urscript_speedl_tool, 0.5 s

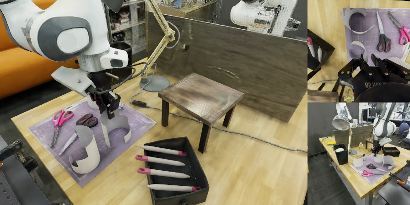R -157 395 463, 0 100 -1, -77 1 63, 36. Camera 486, 0 61 79, 100 1 0

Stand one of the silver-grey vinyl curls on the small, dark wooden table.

speedl(in_tool([0.000, 0.000, -0.003, 0.01, 0.00, 0.00]), a=5)
rq_move(255)
